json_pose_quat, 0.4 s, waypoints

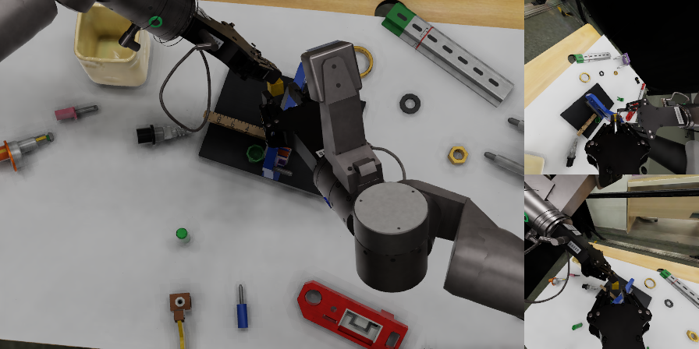R 426 -1 194, 66 45 -60, 44 -88 -18, 25. L 451 15 202, -13 -71 -70, -67 -46 59, 4. Camera 149 -7 1087, 20 2 -98, 10 -99 0
{"right": {"position": [0.426, -0.001, 0.194], "rotation": [0.180, -0.879, -0.166, -0.409], "gripper": 0.025}, "left": {"position": [0.451, 0.015, 0.202], "rotation": [0.381, 0.849, -0.356, 0.082], "gripper": 0.004}}

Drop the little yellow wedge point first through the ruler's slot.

{"right": {"position": [0.403, -0.018, 0.215], "rotation": [0.181, -0.879, -0.165, -0.409], "gripper": 0.026}, "left": {"position": [0.450, 0.014, 0.203], "rotation": [0.382, 0.851, -0.352, 0.083], "gripper": 0.000}}
